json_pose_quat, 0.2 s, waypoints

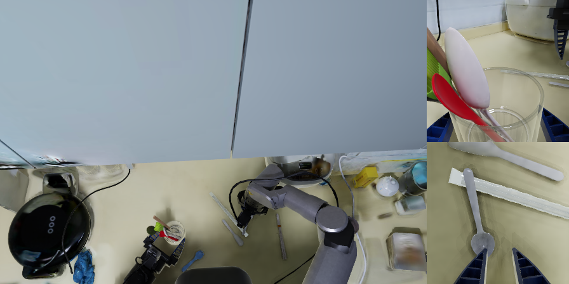R 406 -187 38, -7 12 -99, 57 82 6, 24. L 321 105 80, 78 -61 -11, -62 -79 0, 80. Camera 70 -25 1315, 46 -3 -89, -6 -100 0
{"right": {"position": [0.406, -0.187, 0.038], "rotation": [0.050, -0.296, -0.953, -0.047], "gripper": 0.024}, "left": {"position": [0.321, 0.105, 0.080], "rotation": [0.217, 0.703, -0.244, 0.632], "gripper": 0.080}}

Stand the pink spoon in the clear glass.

{"right": {"position": [0.386, -0.185, 0.045], "rotation": [0.088, -0.251, -0.963, -0.037]}, "left": {"rotation": [0.217, 0.703, -0.244, 0.631], "gripper": 0.073}}
